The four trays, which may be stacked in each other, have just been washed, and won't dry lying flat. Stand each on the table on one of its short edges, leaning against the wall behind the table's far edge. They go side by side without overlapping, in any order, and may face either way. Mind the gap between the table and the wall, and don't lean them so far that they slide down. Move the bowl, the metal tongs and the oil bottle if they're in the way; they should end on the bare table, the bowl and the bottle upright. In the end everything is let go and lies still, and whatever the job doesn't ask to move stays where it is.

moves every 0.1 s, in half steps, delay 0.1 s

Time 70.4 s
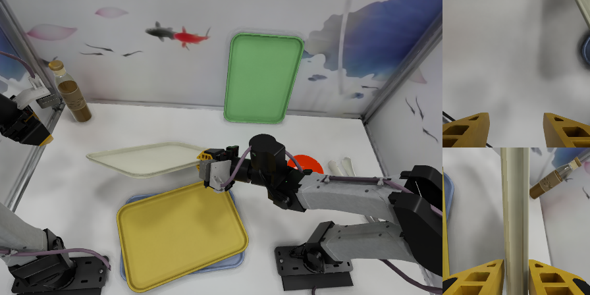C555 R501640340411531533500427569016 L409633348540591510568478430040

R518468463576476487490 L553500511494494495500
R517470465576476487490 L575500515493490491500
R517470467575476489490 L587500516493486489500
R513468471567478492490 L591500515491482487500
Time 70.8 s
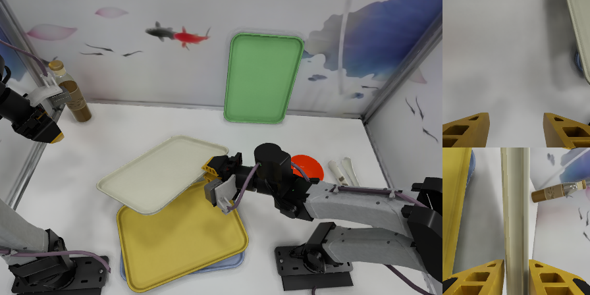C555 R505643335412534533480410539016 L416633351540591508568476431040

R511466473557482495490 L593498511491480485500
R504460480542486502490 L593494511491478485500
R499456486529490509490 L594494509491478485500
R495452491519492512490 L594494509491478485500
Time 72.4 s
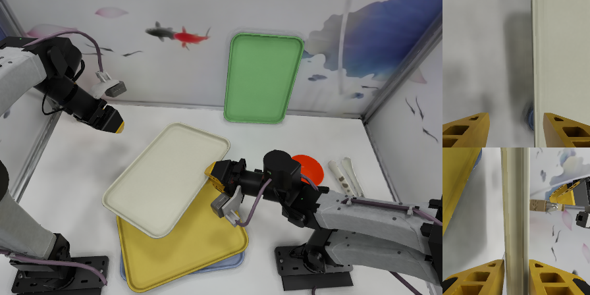C555 R507640332410528533473404509016 L448633357550587507576461447040

L500494498
hold
hold
hold
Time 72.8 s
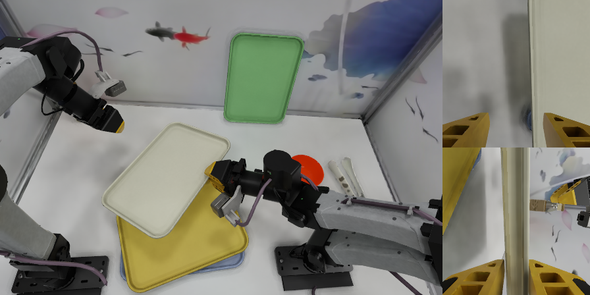C555 R507640332410528533474404510016 L449632357550586508575461447040

hold
L513522489487504505500
L528542477475506510500
L539568466460510516500
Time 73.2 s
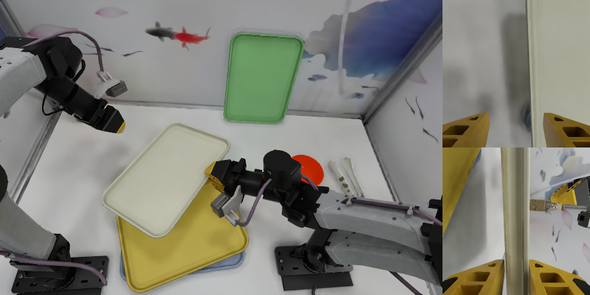C555 R507640332410528533474404510016 L450633356550586506574461446040

L540590462450510523500
L527588472458506522500
L516572483472502519500
L507556489485498515500
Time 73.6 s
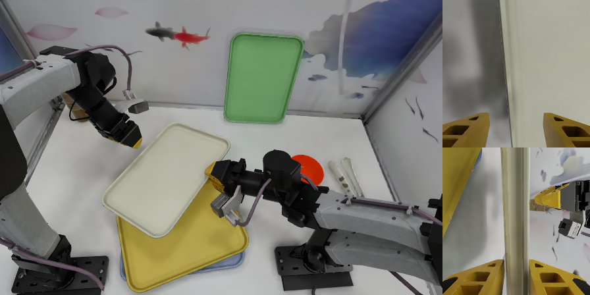C555 R507640332410528533473404510016 L459643350544588485573454449040

L505556490489498511500
L507558491489498509500
L505556490491498509500
L501544494491498509500
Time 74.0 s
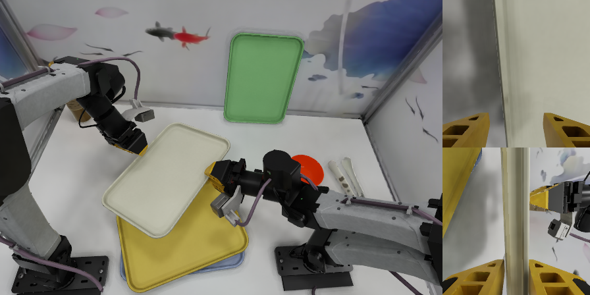C555 R507640332410529533473404510016 L461648349543589483574454451040

L496532496491498509500
L492526499493498507500
L492524501493500507500
L492524499493500507500
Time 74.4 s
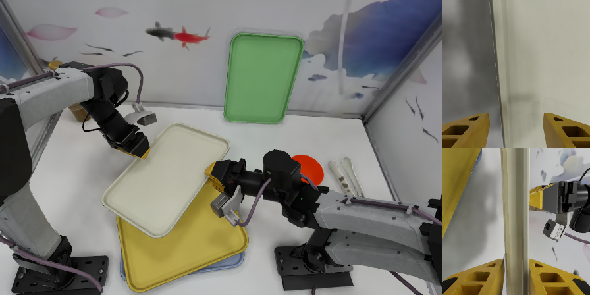C555 R507640332410529533473404510016 L462650348543589482575454451040

L492522501493500507500
L492518501495500508500
L496510502
L498502502500500502460
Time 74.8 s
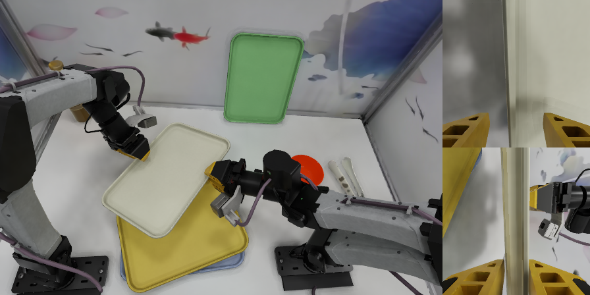C555 R507640332410529533473404510016 L461653348540589479576455453040

L500500502500500500460
L500498500500500500484
L502498500500500500493
L502498500500500500493
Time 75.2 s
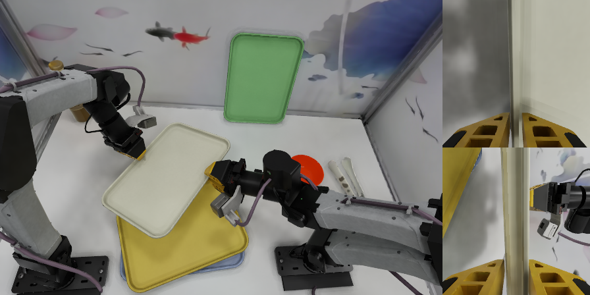C555 R507640332410529533473404510016 L461653348539590480576456453008

L502498500500500500493
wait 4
R500498500502500500523
R500498500502500500523
R500500500500500500517
R502508498 L502496504
R504508498 L502496504
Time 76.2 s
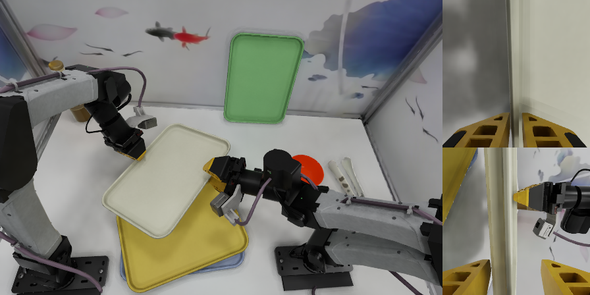C555 R506639332410527533475404509037 L461654348538590479577457453008

R502508498 L502496502
R502506498 L502496502
R502506498 L502496502
R527500489 L502496502
R550492481 L502496502
R552488479493504493500 L500486520513494495493
R548504482482508482500 L500474538525488494493
R525518494467516471500 L498456562541480494493
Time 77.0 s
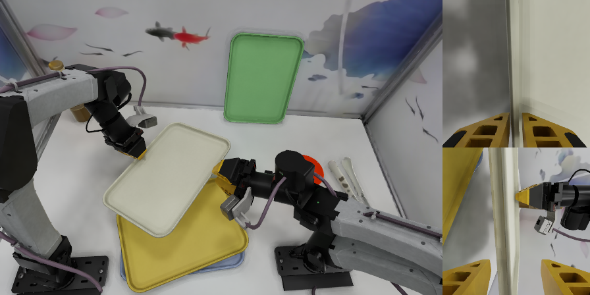C555 R513638328411533533470406514037 L461654350539590482577458452008

R505498511461524468500 L493436572551472493493
R496496520455532464500 L487428575555466493493
R494508518450534459500 L482434567553464495493
R496514518450536459500 L478450564549462497493
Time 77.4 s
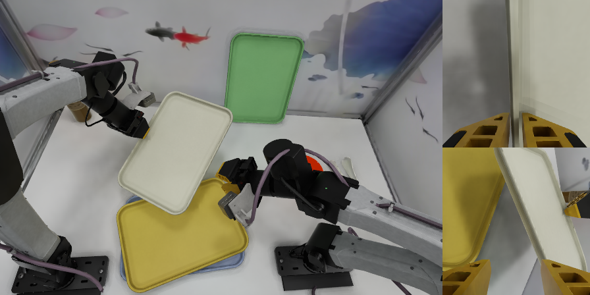C555 R515639327422556530454418534037 L463646363544589512579468448008

R495514516450538459500 L474460564547460496493
R493512515450538459500 L472466562545460496493
R493514511450536459500 L472468560545460496493
R493514509451534461500 L474474546534466497493
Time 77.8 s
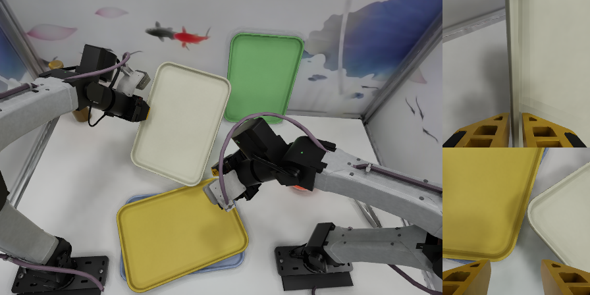C555 R515643328451585517442453567037 L462638379543575550587481454008

R491514507455532466500 L475480532526470498493
R491512507464526473500 L479486512514478499493
R492512503472522481500 L482488500508484501493
R494508501481514490500 L486486495506490501493
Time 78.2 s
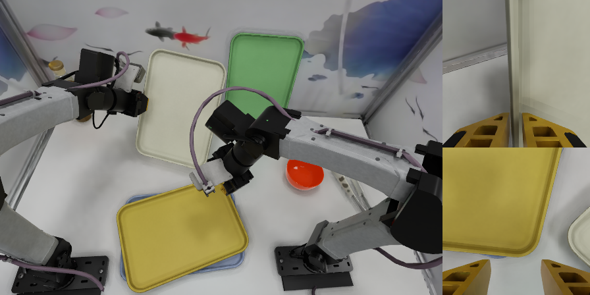C555 R515644328470595503445480581037 L460637386538568563591485461008

R496506500488510497500 L490484495506492501493
R498506498492506499500 L492484495506492501493
R500508496492504499500 L490484495508492501493
R500508496492502499500 L492484495506494501493
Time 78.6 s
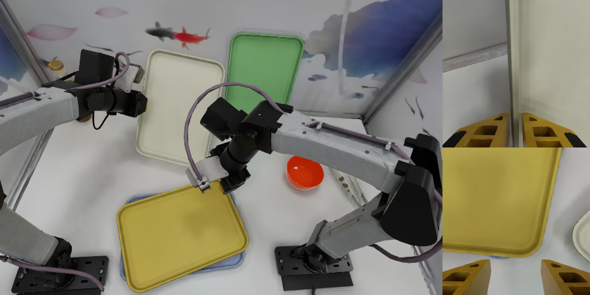C555 R514644329474596500448486584037 L459637386536568564592486463008

R500508496494502497500 L494490497
R502506498494502497500
R502504500
hold
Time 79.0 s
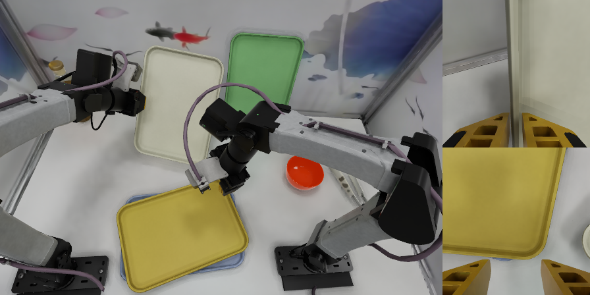C555 R514645328474597498449488585037 L458635386534566567593487465008

hold
hold
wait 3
L498498516512496497493
L497496534522490496493
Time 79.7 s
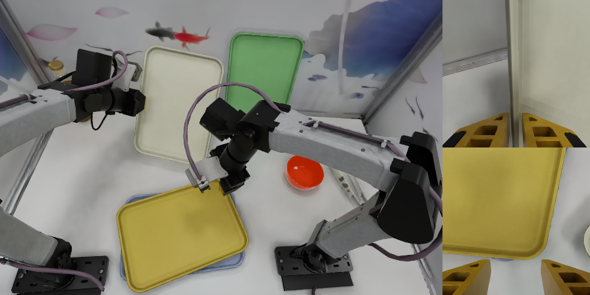C555 R514645328474597497449489585037 L459635386534565567593487465008

L493492554535482495493
L490494565541476496493
L485508573541472496493
L481528577537470495493
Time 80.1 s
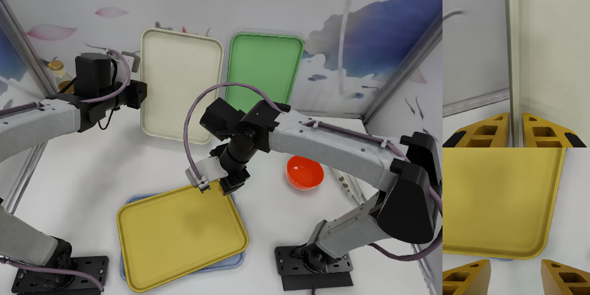C555 R514645328474597497449489585037 L459627396532541585594492468008

L480548584520474498493
L479556590508480501493
L484552587502486500493
L490524583506490499493
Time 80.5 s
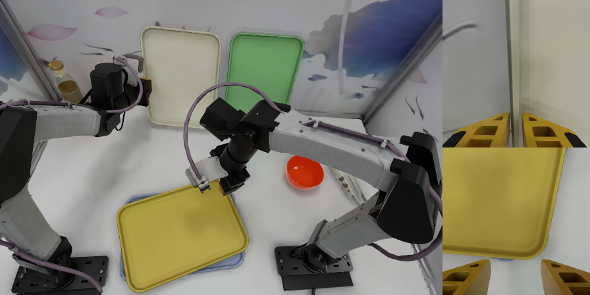C555 R514645328474597497449489585037 L459635408525530592597494476008

L488514561508492499493
L484520545506492499493
L481518530504492500493
L482512524502494500493
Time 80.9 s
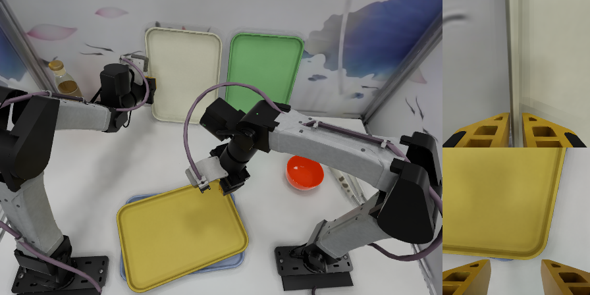C555 R514645328474597497449489585037 L460639414524528593597494476008

L482504522502494500493
L482504522502494500493
L484504523502494500493
L484504523502494500493
L486504517502494500517
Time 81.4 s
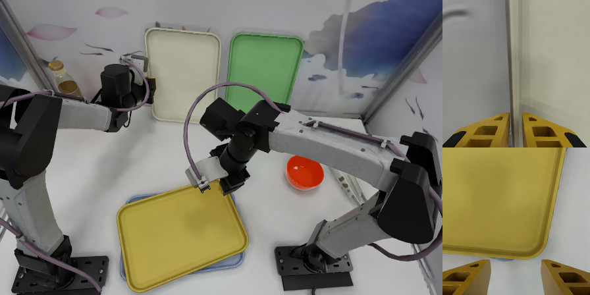C555 R514645328474597497449489585037 L459639416524528593597494477008

L491504509500496500517
L494506503500498500512
L496514500
L498518498
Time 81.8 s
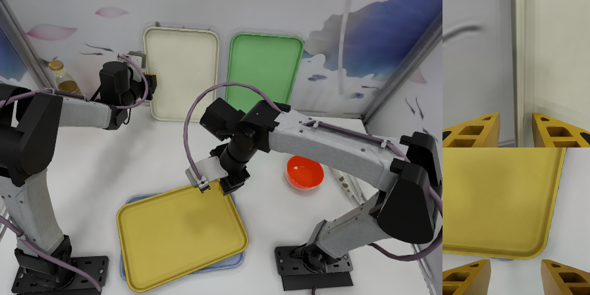C555 R514645328474597497449489585037 L458638418522525594597493479023

L500516496
R471514505493504493500 L491504467
R443526509485508487500 L480496438498498504500
R406546513476512480500 L438494416498488504516
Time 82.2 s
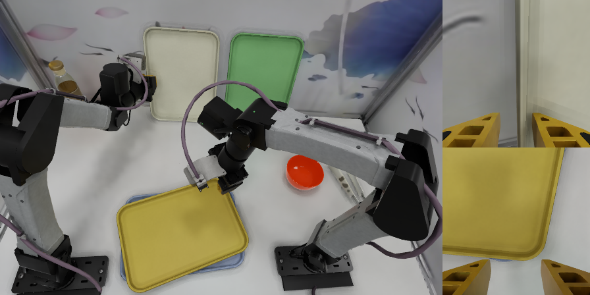C555 R512645330476597496450492586037 L457641416522527594598493479023

R385554509468516475500 L401466416506480505516
R373556506466518475500 L369458421510470505524
R373554504468518477500 L357472422509468507517
R396540498473516483500 L357486420505466507525
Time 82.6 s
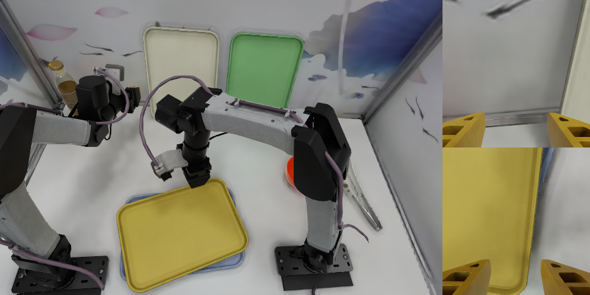C555 R494655334492598481457514589037 L440640403510528595599494491051

R416530494479514490500 L359492420503468508517
R449512487488508497500 L365490423505470509524
R469504485494504501500 L370486425505472511516
R486500481 L402490436503478508515
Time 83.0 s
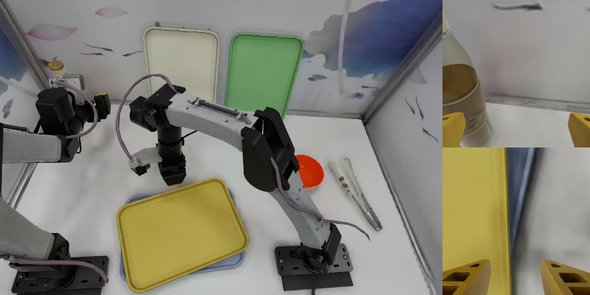C555 R483660337497596473464524590037 L415640392488527596599497513083

R490502479 L430490449503486508508
R492504479 L471490469503496506500
R494504479 L494492481
R494504483 L509490487502506504500
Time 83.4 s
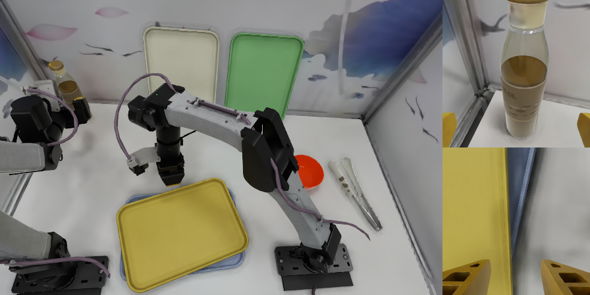C555 R482659336496596473465524590037 L401640386477526594597499525093

R497506490 L511490489502506504500
R500506496 L511490489502506504500
L511490489502506502500
L509492491502506502500
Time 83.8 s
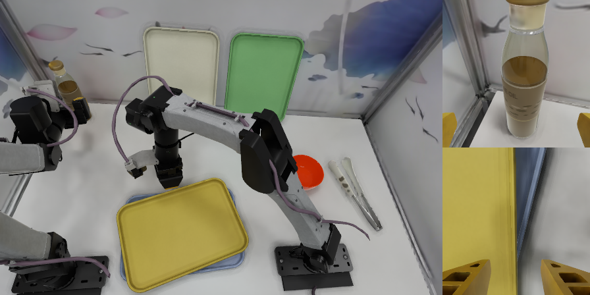C555 R481659334497596471464526590037 L401640385477526594597499524093

L509498495
L504502496
hold
hold
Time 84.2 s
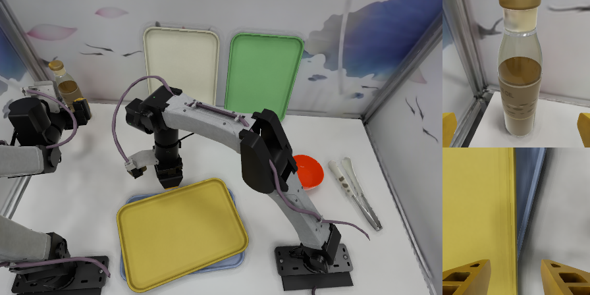C555 R481659334497596471464526590037 L403639384479525594598500522093

hold
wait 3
R509518495509498491500 L495506534
R513532491520494482500 L490510567
R513540491524494480500 L483516591
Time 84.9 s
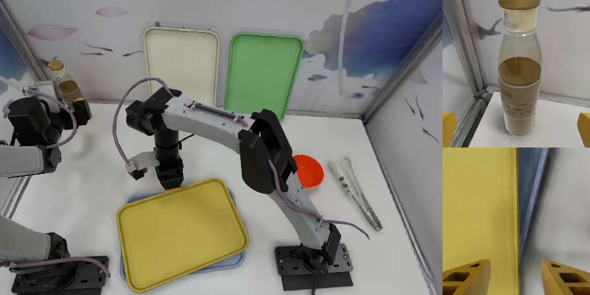C555 R482661333500596471465527590037 L402640386479525594598500522093

R508540497524494484500 L483514595
R509540507517498490500 L486512587
R509540511513502493500 L486512581
R507526511508502497500 L491508555
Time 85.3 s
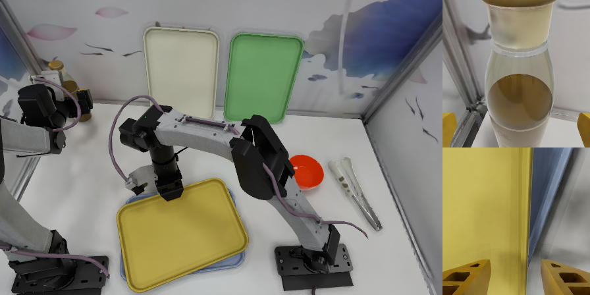C555 R483668330508597479463522590037 L399643399479526594598500522093

R505512509506502497500 L497504534
R501502508506500499500 L500500520
R499500508506500501500 L500500520
R499500508506500501500 L500500518
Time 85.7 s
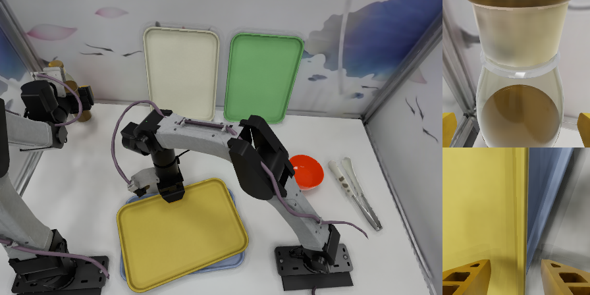C555 R484670330509598480464522591037 L399643402479526594598500522093

R499500508506500501500 L500500518
R499498506 L501502512500500500460
R500498504 L501502508500500500460
R500496502 L502500504500500500465
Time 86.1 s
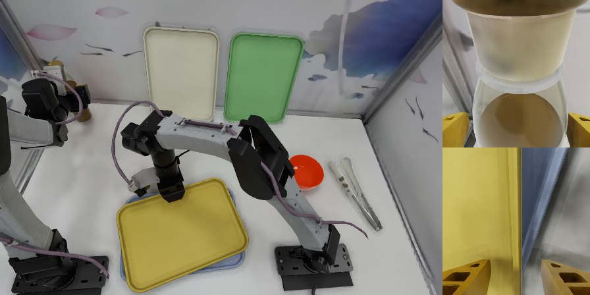C555 R484671331509598482464521591037 L399643404479525595598500521064

R498494502 L500502502500498500483
R498494502 L498502502500498500483
R498494502 L496502500500498500483
R498494500500500502463 L499476492
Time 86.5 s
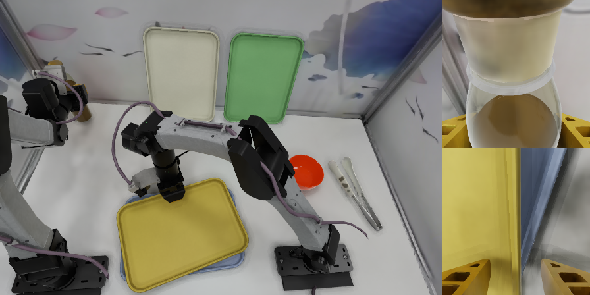C555 R484671331510598482464520591037 L399643405480525595598500521055

R498494500500500502463 L502450482
R498494500500500502487 L502430476
R498494500500500500493 L505414472
R498464500500500500493 L504416482512500501490
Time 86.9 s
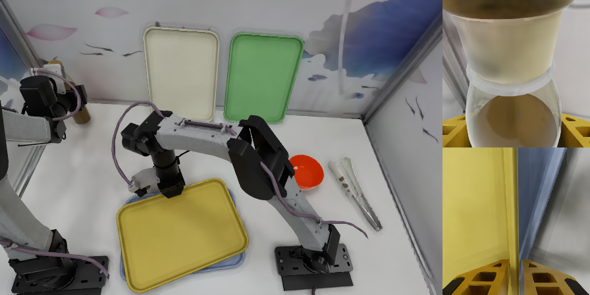C555 R484671331509598482464520591008 L399643403480532593598500521055

R498432500500500502493 L503418490518500504490
R492414503 L500418496522500504490
R485410505503500508493 L502420496522500504490
R485432505503500508494 L502420496522500504490
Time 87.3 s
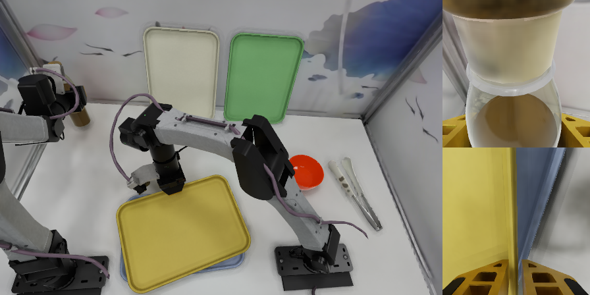C555 R485664331512598481465522591008 L399643401480535592598500522055

R486456503503500508494 L500420496520500504490
R490474501501500506494 L500422496520500504490
R494478499 L500434498518500504490
R494478499 L502456498512500501490
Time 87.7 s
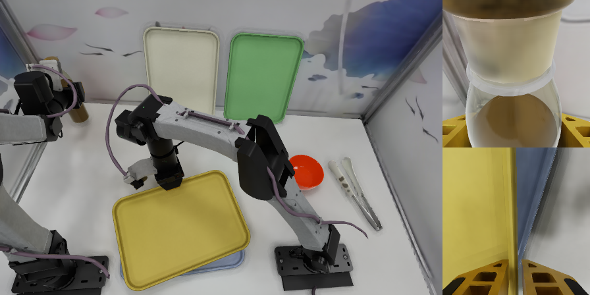C555 R484660332511598483464520591008 L399637401479529593598500522055

R494478499 L500484498
R494482499
R494486499 L500504500
R498490498 L500504500
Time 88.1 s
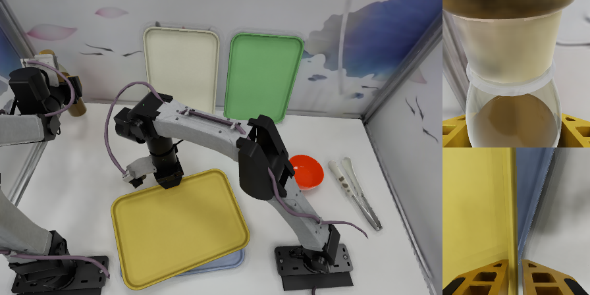C555 R484658332510598483464519591008 L399633401479525594598500522055

R498492498
R498494496
R498494498
R498494498
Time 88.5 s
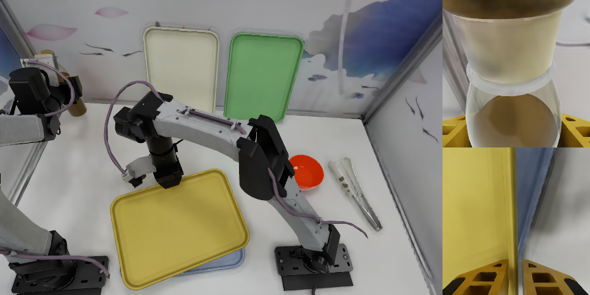C555 R484658332509598483464519591008 L399633401479525594598500522055

R500494498
R500496500
hold
hold
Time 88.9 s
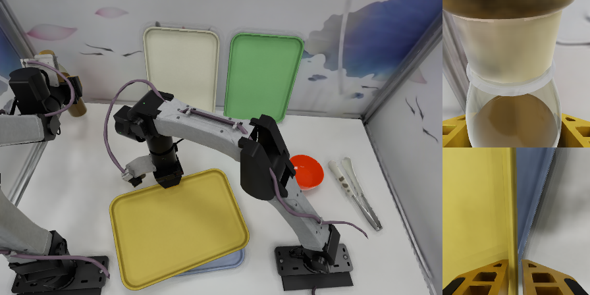C555 R483657332508598483464519591008 L399633401479526594598500522055

R500504500
R500504500
R500504500
R524492526505510509494
R547478551510520517494
R585456582516534526494
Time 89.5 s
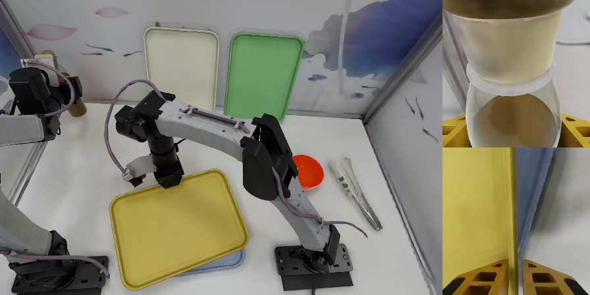C555 R484657332505599484464517592008 L399633401479526594598500522055

R610442611517546530493
R619442622519550532494
R620450616517548532493
R614458607515546532494 L537502491500508500490
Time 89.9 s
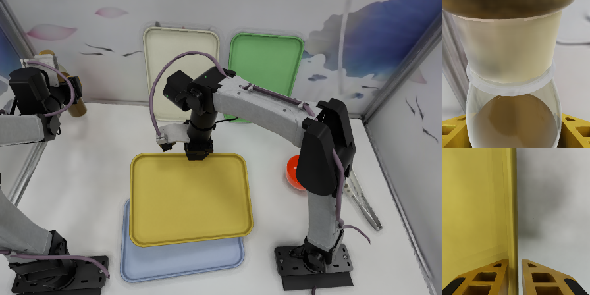C555 R500645351482598499486499599008 L399633401479526594598500522055

R613462603515546532493 L574502481500518500490
R611460605515544534494 L618500467500528500490
R611460605515544536494 L644488463504536500490
R613462601515542538494 L652480462506538501490
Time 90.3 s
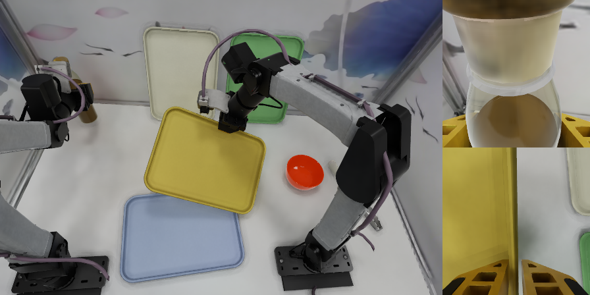C555 R518635370464591519515485598008 L411636397487528595599500513055

R615466597514542540494 L652484462506538501490
R622472588514542540494 L650490464504538500490
R627476582512542541493 L650496466502538500490
R634484571510542541494 L647498470504536500490
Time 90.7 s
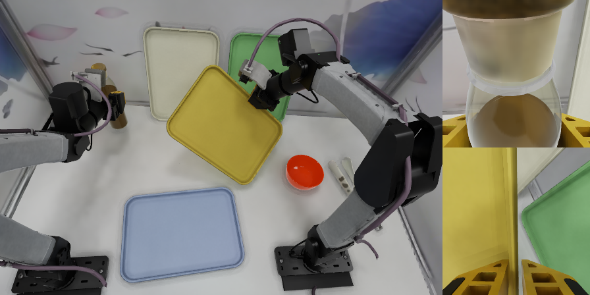C555 R539627389454578542543478587008 L438634391510527596600500490055

R636488565510540543494 L647498472504534500490
R642498552510538543494 L645502474502532500490
R647504544510538543494 L644508481500530500490
R650514530510536543494 L644510489500528500490
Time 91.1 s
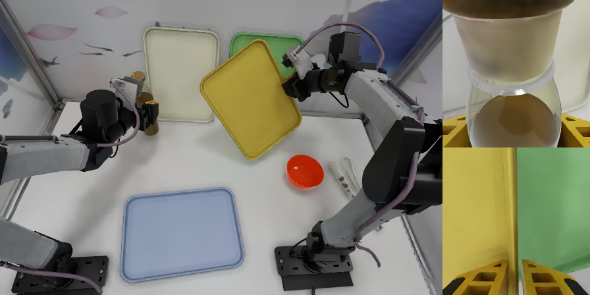C555 R564623402453562563567478571008 L465634385532526591594500467055

R650520524508532543494 L647508500502528500490
R651534514504530543494 L648498502504528498490
R652548510504528543494 L652492502506530499490
R654568509500526544493 L648492502504530496490
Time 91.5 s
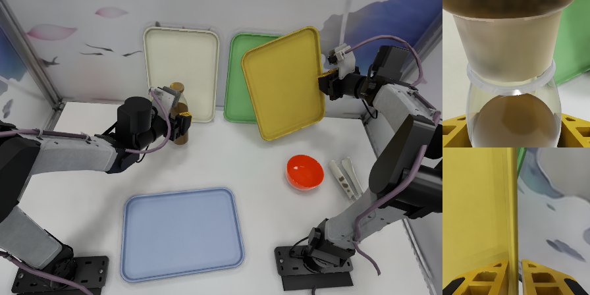C555 R591619407459544580583481553008 L490637381549528583586500449055

R656576505498526544494 L647496500504530498490
R656574505500526544493 L610504502504522498490
R656568503502526544494 L578514503502516498490
R632568523500522542494 L544526506502510500490
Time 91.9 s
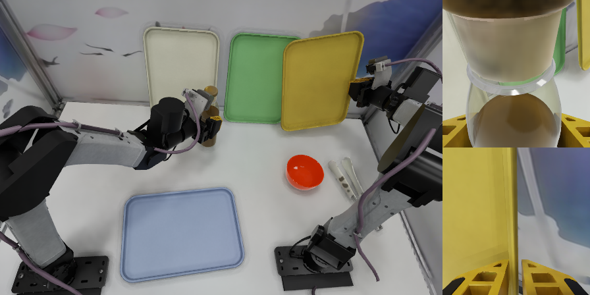C555 R619624409467531589592491537008 L511637379561527575578500437055

R610562547498518538494 L525528510
R566552567497510528494 L517528512
R533548573498506520493 L515528509
R519554554497504514494 L511524509
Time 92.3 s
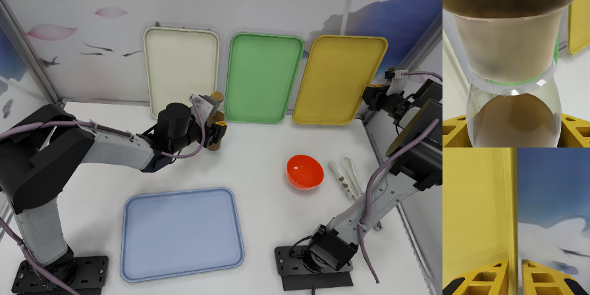C555 R635631416471525592596503529008 L514641379562526574576500435055

R508564539495504512493 L507522507
R508558523495504510494 L508516505
R513546515495506508494 L508512505
R513536509495506508494 L508512505
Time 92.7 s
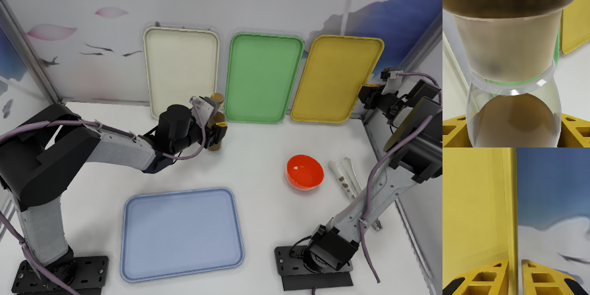C555 R635636421470524592595505529008 L514643380562526574576500435055

R511534509493506505494 L508512505
R511534509493506505494 L508510503
R511534509493506505494 L508506503
R509530507495504506517 L506506503500502502535
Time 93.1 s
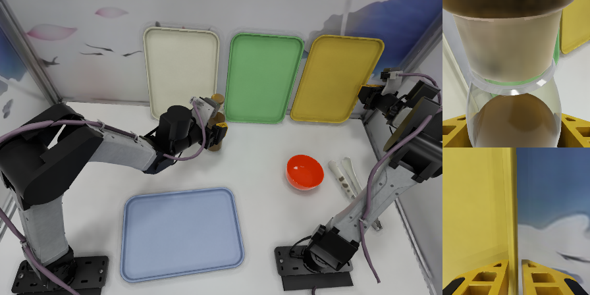C555 R636637421471524592596506529008 L514644380563525574576500435055

R507518507498504504517 L504504502500502500535
R508508505498504502512 L498516496496500504523
R506508503 L491542489489500509500
R502510500 L491544489489500509500
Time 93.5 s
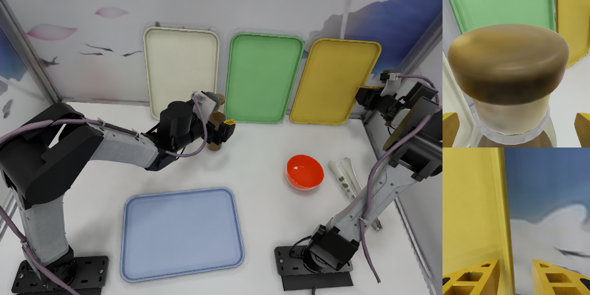C555 R637638422472524593596509527023 L516639382564520574576500435089

R500512498 L491536491491500507500
R497502470 L469520465493500505500
R496492439 L449502443496500504500
R477474407490502497516 L435470424498502502500
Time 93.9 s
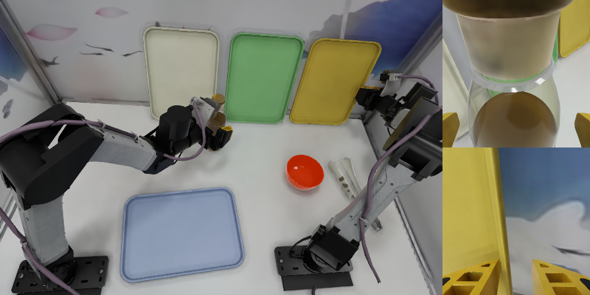C555 R636640421472526592596510526023 L513645378563527573576500435089

R466434388487506491516 L433434419502504498500
R459392382486510479527 L449454425491516513492
R455382383485512472520 L462494434479528528492
R455400385483514472527 L473518441470538537487
